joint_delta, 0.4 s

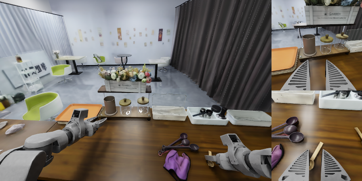R joints -99 -55 35 -137 93 -53 -39, 405 -366 18, 56 0 -83, -1 -100 0, 41. L joints 67 13 -16 -149 -11 68 -21, 558 240 161, 87 -23 -44, -26 -97 0, 52. Base. Camera 54 22 609, 89 1 -46, 0 -100 -2

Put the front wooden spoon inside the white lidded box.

R501501498503493501506494 L500500500500500500500501 B500500499
